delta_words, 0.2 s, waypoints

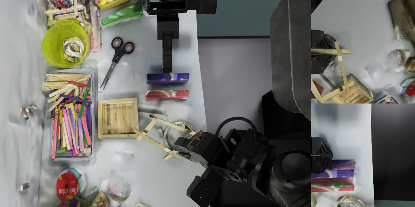R 33 928 288, 2 84 -54, 2 -54 -84, 0. L 67 863 51, -36 92 12, -71 -36 61, 11. Camera 946, 0 98 19, 100 0 0

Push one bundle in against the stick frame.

R tipaway 0 L right 3 up 16 away 52 tipaway 15 ccw 9 tipright 7 close 11
